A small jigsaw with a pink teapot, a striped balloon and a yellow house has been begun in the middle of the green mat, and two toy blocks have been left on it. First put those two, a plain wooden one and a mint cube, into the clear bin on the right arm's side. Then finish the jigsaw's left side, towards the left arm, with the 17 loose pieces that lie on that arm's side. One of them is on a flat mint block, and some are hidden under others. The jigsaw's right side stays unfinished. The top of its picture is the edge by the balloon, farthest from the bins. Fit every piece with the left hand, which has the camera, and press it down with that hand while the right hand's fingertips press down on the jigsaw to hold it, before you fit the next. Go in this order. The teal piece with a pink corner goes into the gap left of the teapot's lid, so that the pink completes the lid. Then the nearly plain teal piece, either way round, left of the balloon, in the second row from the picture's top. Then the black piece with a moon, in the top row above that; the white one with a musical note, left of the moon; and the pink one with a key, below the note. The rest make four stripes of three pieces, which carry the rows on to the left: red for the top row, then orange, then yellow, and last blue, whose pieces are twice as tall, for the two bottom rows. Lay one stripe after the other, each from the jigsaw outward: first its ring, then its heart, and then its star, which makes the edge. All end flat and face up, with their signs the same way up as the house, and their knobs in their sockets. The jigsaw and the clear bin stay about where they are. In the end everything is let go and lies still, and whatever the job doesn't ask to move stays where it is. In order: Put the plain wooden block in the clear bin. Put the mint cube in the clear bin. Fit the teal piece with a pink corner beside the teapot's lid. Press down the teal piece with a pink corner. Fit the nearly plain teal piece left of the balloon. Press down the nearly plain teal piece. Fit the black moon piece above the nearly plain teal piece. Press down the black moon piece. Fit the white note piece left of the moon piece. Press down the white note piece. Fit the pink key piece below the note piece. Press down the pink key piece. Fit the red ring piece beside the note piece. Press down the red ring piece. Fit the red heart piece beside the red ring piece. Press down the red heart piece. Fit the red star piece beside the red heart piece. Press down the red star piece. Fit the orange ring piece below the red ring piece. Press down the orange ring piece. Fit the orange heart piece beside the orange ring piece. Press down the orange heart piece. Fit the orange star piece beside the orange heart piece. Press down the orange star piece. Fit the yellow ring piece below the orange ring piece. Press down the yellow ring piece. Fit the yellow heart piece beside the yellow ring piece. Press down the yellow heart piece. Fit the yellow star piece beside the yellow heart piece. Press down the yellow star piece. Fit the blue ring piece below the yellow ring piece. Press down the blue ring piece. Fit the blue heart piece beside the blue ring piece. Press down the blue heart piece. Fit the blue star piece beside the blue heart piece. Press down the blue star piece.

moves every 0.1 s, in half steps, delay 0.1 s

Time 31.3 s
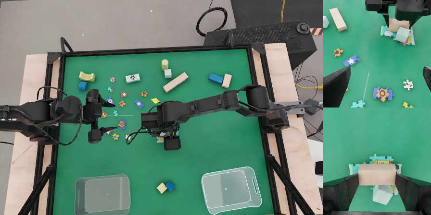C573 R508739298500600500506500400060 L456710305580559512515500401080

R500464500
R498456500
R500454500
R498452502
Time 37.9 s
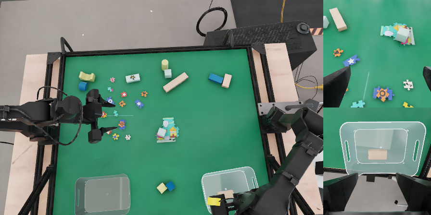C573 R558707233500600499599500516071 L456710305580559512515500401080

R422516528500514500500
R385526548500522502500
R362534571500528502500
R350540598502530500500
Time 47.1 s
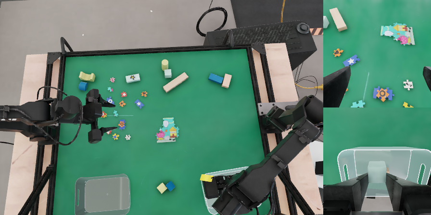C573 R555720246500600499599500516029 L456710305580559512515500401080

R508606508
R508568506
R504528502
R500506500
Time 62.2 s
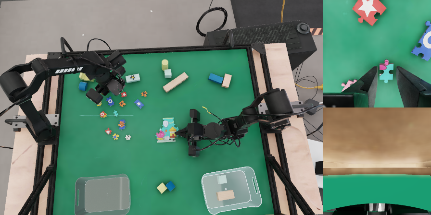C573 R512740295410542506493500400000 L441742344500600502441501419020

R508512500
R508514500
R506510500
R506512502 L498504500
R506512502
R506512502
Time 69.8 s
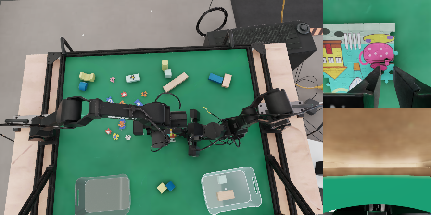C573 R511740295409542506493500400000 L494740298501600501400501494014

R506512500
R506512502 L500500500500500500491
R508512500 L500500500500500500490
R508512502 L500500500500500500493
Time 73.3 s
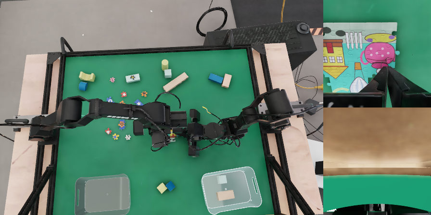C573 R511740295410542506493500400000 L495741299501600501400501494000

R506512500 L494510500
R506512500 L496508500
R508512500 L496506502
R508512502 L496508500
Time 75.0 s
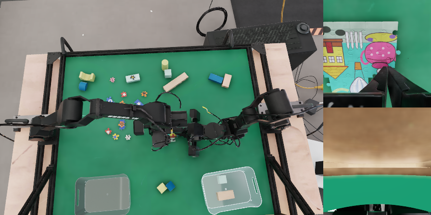C573 R511740295409542506493500400000 L495740299501600501400501494003

R508512500 L496480500500500500517
R508512500 L500492502
R506512502
R506512502
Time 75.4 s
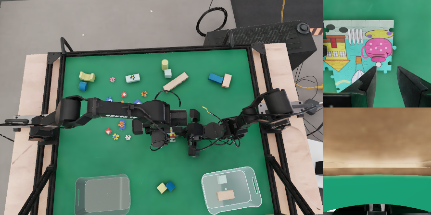C573 R511740295409542506493500400000 L494737299501600502400501493022

R506512502
R508514500
R506512500
R506510502
R506512502
R508514500
R508512500
R508512500 L498500502
R506512502 L485498511500496500500
R506512500 L473494523500492500500
R506512500 L458494532500488500500
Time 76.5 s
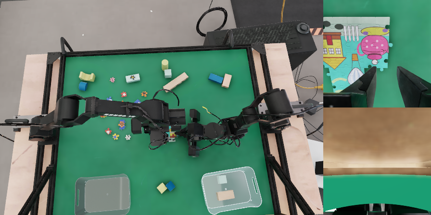C573 R511740295410542506493500400000 L492737300501600501400501492022

R508512500 L444494539500486500500
R508512500 L430498542500484502500
R506512500 L422500542500482500500
R506512502 L414502539500482500500
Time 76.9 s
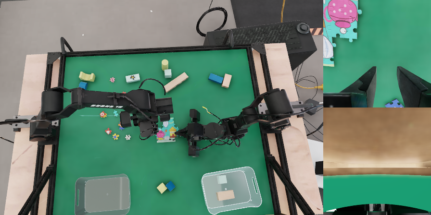C573 R511740295410542506493500400000 L482736307500600501401500484022

R508512502 L408506535500480500500
R506512502 L406510529500482500500
R506512500 L411512523500482500500
R506512502 L419514516500486500500
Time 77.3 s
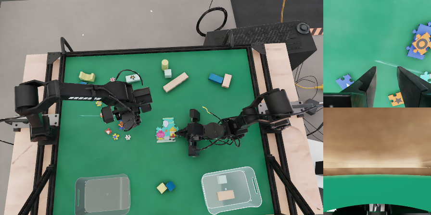C573 R511740295409542506493500400000 L462736315500600501405501469022

R506512502 L431514510500486500500
R508512502 L448512505500490500500
R508512500 L468506502
R508514500 L488502501
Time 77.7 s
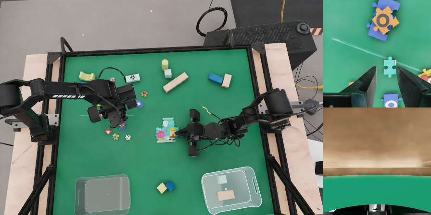C573 R511740295409542506493500400000 L449738317500600501408501462022

R506512500
R508512502
R506510502
R506512502
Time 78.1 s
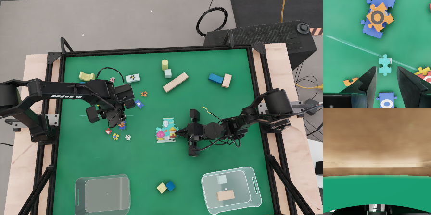C573 R511740295409542506493500400000 L448739317500600501408501461022

R506512500
R506510500
R508512502
R508512502
R506512500
R506512500 L500504500
R508512500 L500508500
R508512500 L500510500500498500500
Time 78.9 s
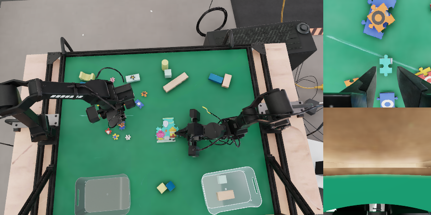C573 R511740295410542506493500400000 L449739317501600501408501461022

R506512502 L500510502
R506512500 L500510500
R506512500 L500510500
R508512500 L500510500
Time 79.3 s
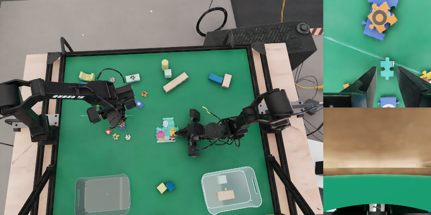C573 R511740295410542506493500400000 L449741317501600501408501461022

R508512502 L500510500
R506512500 L498506500
R508514502
R506512502
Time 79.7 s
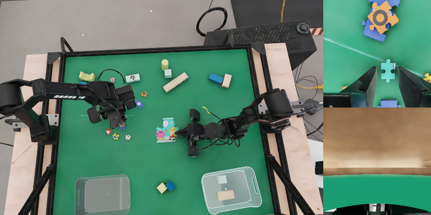C573 R511740295409542506493500400000 L449742317501600502408501461022

R506512502
R506510500
R506512500
R508512500
R506510502
R506512500
R506512502 L498500500
R508512500
R508512500 L500500500500498502487
R506512500 L500500500500498502487
R506512500 L500500500500500500491
R508512500
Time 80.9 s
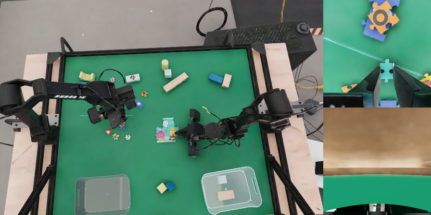C573 R511740295410542506493500400000 L449742317500600501408501460013

R508512502
R506512502
R506512500 L500484498500500500505
R506512500 L498468498
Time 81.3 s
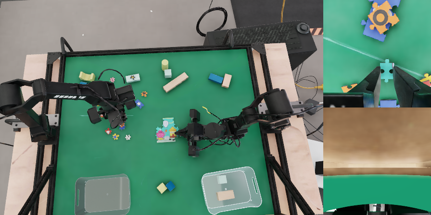C573 R511740295410542506493500400000 L449742317501600502408501460013

R508514500 L502474500
R508512502 L500490500
R506512502
R506510500
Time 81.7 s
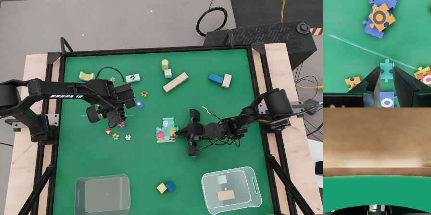C573 R511740295409542506493500400000 L449738317500600501408501460013

R506512502
R506512502
R506512502
R508512500
R508512500
R508514502 L506498500
R506512500 L518496501500504502500
R506510500 L540492500500506500500
R506510500 L558490497500510500500
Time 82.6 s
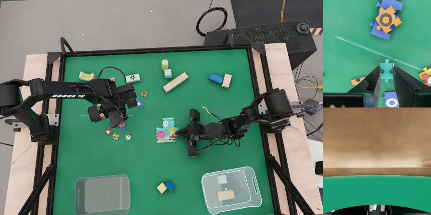C573 R511740295409542506493500400000 L452737317500600501408501461013

R506512502 L574488496500514500500
R506512502 L585488493500516500500
R506512500 L593490487500516500500
R506510500 L595496481500518500500
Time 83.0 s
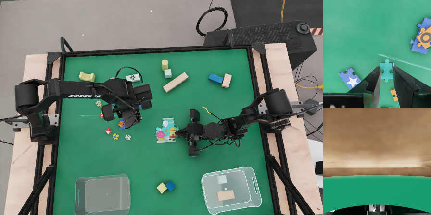C573 R511740295409542506493500400000 L467735316501600502405501470013

R506512502 L593500477500518500500
R508514502 L590504471500518500500
R506512500 L582508468500518500500
R506510500 L572510468500516500500
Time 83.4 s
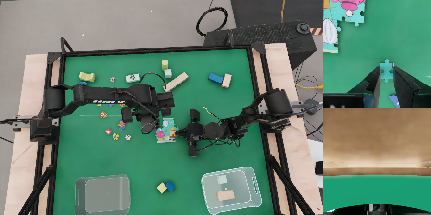C573 R511740295409542506493500400000 L485736311501600502402501482013

R506512500 L558512467500514500500
R506512500 L546512472500512500500
R508512500 L533508478500510500500
R508512502 L521506487
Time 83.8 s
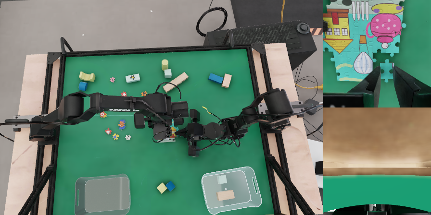C573 R511740295409542506493500400000 L496738305500600502400501492013

R506512500 L508502496
R506510500
R506510502
R508514502
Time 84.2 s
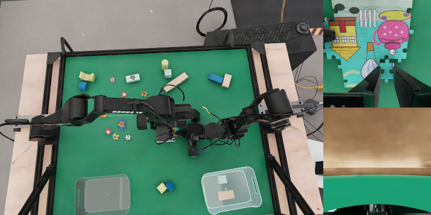C573 R511740295409542506493500400000 L498739304500600501400500493013

R506512500
R506512500
R506512502
R508512502
R508512500
R506512502
R506510500
R506512500
R506512502
R508512502
R508512502
R506512500
R506512500
R506512500
R506512500
R508512500
R508512500 L500504500
R506512500 L500508500
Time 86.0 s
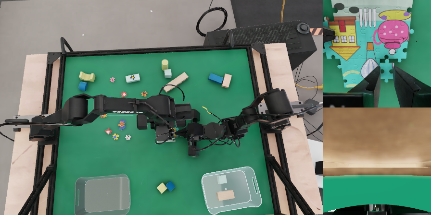C573 R511740295410542506493500400000 L498739304500600501400500493014

R506512500 L498512498
R508512502 L500510498
R508512502
R506512502
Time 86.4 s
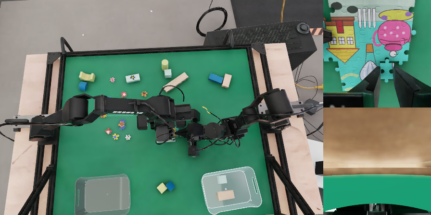C573 R511740295410542506493500400000 L498741304500600501400500493014

R506512500
R508512498
R506512500
R506512502
R506512502
R506512500
R506510500
R508512500
R508512500
R506512502
R506512500
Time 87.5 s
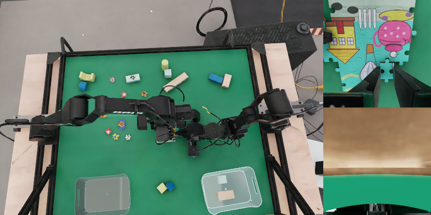C573 R511740295410542506493500400000 L498741304500600501400500493014

R506510500
R508512500
R506512502
R506512500
R506512500
R506512500
R508512500 L498500502500500500514
R506510500 L500498500500500500507
R506512502
R506512502
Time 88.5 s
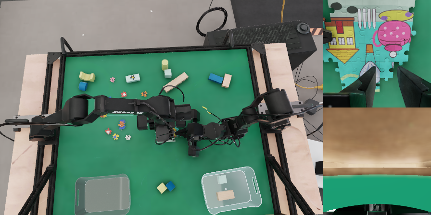C573 R511740295410542506493500400000 L498741304500600501400500493023

R508512500
R506512500
R506512500
R506512502 L500498502
R508512500 L500494498
R508512500 L502494500500500500479
R508514500 L502498500500500500479
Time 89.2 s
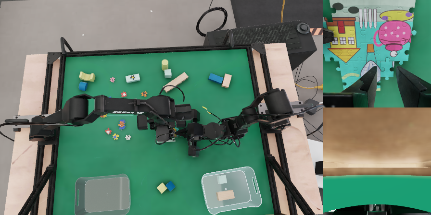C573 R511740295409542506493500400000 L498740304500600501400500493015

R506512502 L500502500500500500491
R506512502 L498508500
R508512502 L498510500
R508512500 L498510500
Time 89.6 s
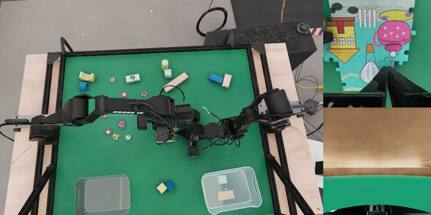C573 R511740295409542506493500400000 L498741304500600501400500493000

R506512500 L496510500
R506512500 L496510500
R506510502 L496512500
R508512500 L496510500
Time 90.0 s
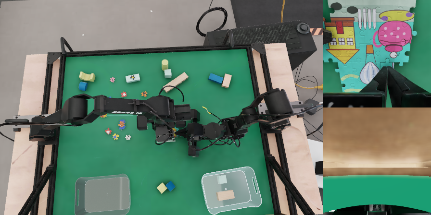C573 R511740295409542506493500400000 L498741304501600501400501493000

R508514502 L496510500
R506512500 L496510498
R506512502 L496508498
R506512502 L496508500
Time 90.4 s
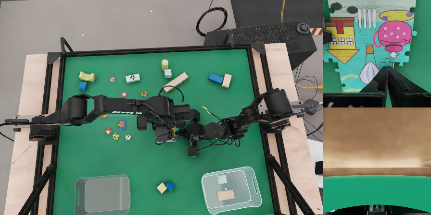C573 R511740295409542506493500400000 L498741304501600501400501493000

R506510502 L498508500
R508512500 L496508500
R508512500 L496508500
R506512500 L500498500
R506512500 L502488500
R506510502 L500478500500500500532
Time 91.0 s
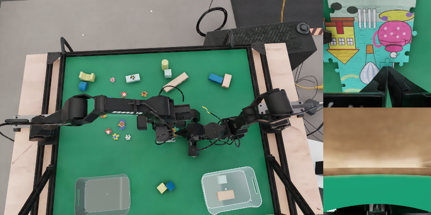C573 R511740295410542506493500400000 L498741304500600501400500493000

R508512500 L494472500500500500532
R508514500 L496480500500500500524
R506512500 L498494500500500500505
R506510502
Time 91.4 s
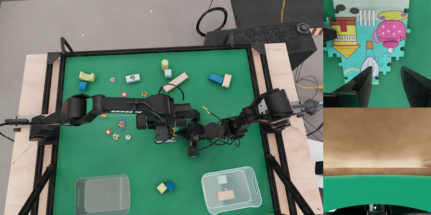C573 R511740295409542506493500400000 L497737304500600501400500493031

R508512500
R508512500
R506512500
R506512502
R506512500
R506510502
R508512500
R508512502 L497498518500492500500
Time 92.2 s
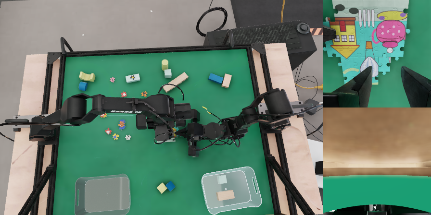C573 R511740295409542506493500400000 L497737304500600501400500493031

R506512502 L483496563500470500500
R506512502 L461494620500440500500
R506512498 L437494661498416500500
R508512500 L412494677498402500500
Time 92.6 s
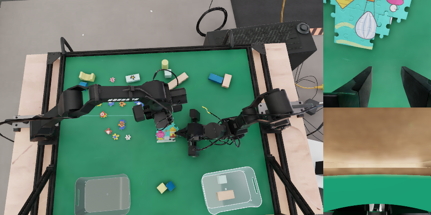C573 R511740295410542506493500400000 L492736320500600501406500466031

R508512502 L394496673500400500500
R508512500 L390496646500408500500
R506510500 L404496609498424500500
R506512500 L436498565498452500500
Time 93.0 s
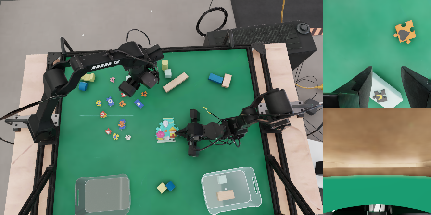C573 R511740295409542506493500400000 L472735352499600501447501415031

R506512502 L473500525500480500500
R506512502
R506512500
R508512500
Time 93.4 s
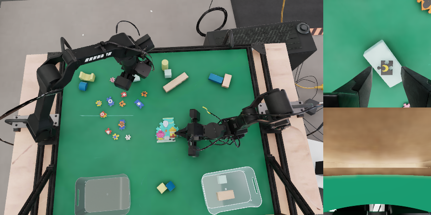C573 R511740295409542506493500400000 L466735357499600501460501408031

R508512500
R506512500
R506512502
R506510502
R508512502
R506512500
R506512500
R506512500
R508512500
R508512500
R506512502
R506512502 L500504500500500500495
R506510500 L500508502500500500495
R508512500 L498510502
R508512502 L496510502
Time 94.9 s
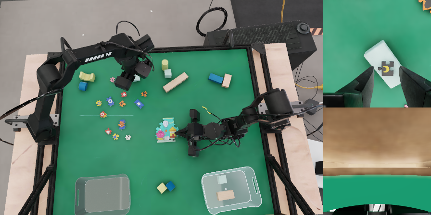C573 R511740295410542506493500400000 L467735357499600502460501408027

R506512502 L498510502
R506512500 L498510502
R506512500 L500508500
R508512500 L498510498
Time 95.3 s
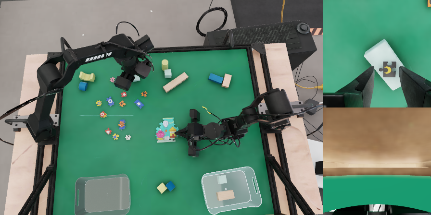C573 R511740295409542506493500400000 L466737358499600502461501408027

R508512500 L500510500
R506512500 L500506500
R506512500
R506512502
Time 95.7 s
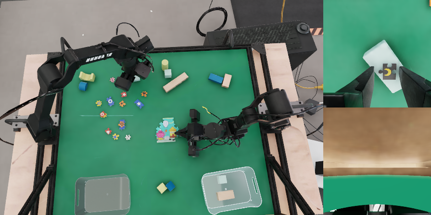C573 R511740295409542506493500400000 L466738358499600502461501408027

R508512502
R508512502
R506510500
R506510500
R506510500
R508512502
R506512500
R506512502 L498502498498498500486
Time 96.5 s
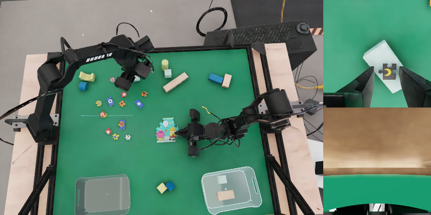C573 R511740295410542506493500400000 L466738358499600502460501408027

R506510500 L500500500500498500486
R508512500 L498500500500500502491
R508512500 L500500500500500500495
R506510500 L500500500500500500495
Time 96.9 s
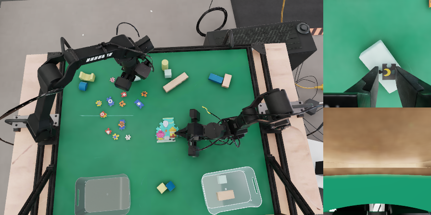C573 R511740295410542506493500400000 L466738358499600501461501408018

R506512500 L498502500500500500495
R506512500 L500484500500500500505
R506512500 L502470500
R508512502 L502476502
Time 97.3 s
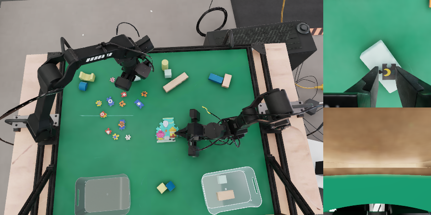C573 R511740295410542506493500400000 L466737358499600501461501408018

R508512500 L502488500
R506512502 L502494500
R506510500 L502494500
R506512502
R506512502 L500496502
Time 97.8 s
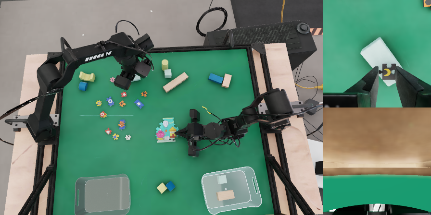C573 R511740295410542506493500400000 L466735358499600501461500408018

R506512500
R506512500
R508512500
R508512500
R508512502 L513502489500508500500
R506510500 L542502460502532500500
R506512502 L582506420502562500500
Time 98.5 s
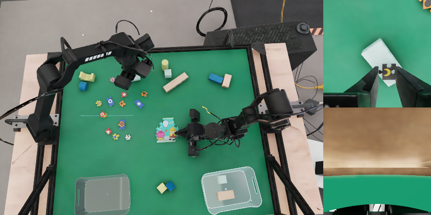C573 R511740295409542506493500400000 L468735357499600501457501410018

R506512500 L607510380500588502500
R506512502 L612512352500600500500
R506512500 L601514337500602500500
R506512500 L579516338500596502500
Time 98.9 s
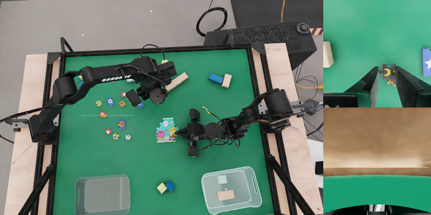C573 R511740295409542506493500400000 L488737332500600502414501450018

R508512500 L558514363502578502500
R508512502 L531508412500550500500
R508512500 L512504465500520500500
R506512502
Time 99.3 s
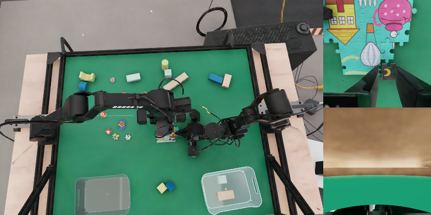C573 R511740295409542506493500400000 L498739309500600501400500494018

R506512500
R506512500
R508512502
R508512502
R506512502
R506510500
R506512500
R506512500
R506510502
R508512502
R508512500
R506512500
R506512500 L502502500
R506512502 L502506502
R508512502 L502510502
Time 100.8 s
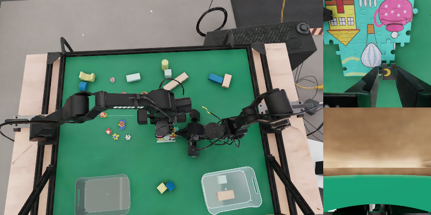C573 R511740295409542506493500400000 L498740309499600501400500495018

R508512500 L500508502
R506512500 L500504500
R506512502
R506510502
